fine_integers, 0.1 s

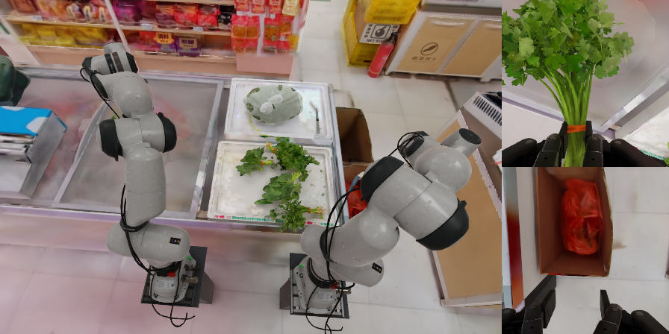R 335 -670 229, 0 0 -100, 0 -100 0, 54. L 530 496 264, -49 -21 -85, 46 -89 -5, 22. Camera -200 -21 1226, 50 2 -86, 7 -100 2
33523,-66988,22937,-31390,70,69,5398,53011,49599,26406,28543,7172,-8310,2191

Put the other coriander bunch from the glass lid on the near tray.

33527,-66999,22925,-31393,78,85,5356,53142,49510,27089,28545,7120,-8350,2181
